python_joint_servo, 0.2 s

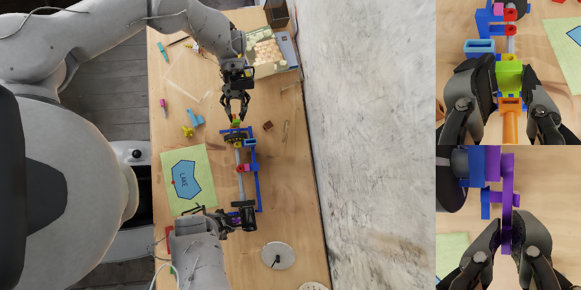R joints 27 -94 -70 -116 102 17 -36, 337 -114 52, 42 2 -91, 3 -100 -1, 9. L joints 10 -55 58 -47 50 -32 86, 395 210 123, -1 -98 -20, -100 0 1, 23. Camera 310 -26 949, 2 19 -98, 99 -10 0
right.servo_j([0.466, -1.636, -1.224, -2.028, 1.775, 0.293, -0.623])
right.gripper.move(0.009)
left.servo_j([0.170, -0.957, 1.006, -0.819, 0.870, -0.561, 1.501])
left.gripper.move(0.023)

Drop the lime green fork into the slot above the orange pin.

right.gripper.move(0.000)
left.servo_j([0.157, -0.948, 1.005, -0.848, 0.865, -0.541, 1.453])
left.gripper.move(0.000)
